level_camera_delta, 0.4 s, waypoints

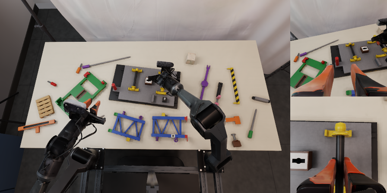R 76 892 412, 5 90 42, 99 1 -15, 13. L -232 685 216, 27 49 83, 95 1 -31, 25. Camera 980, -3 94 33, 100 3 0

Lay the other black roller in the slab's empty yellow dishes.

R492524506505499499487 L500500500500500500501
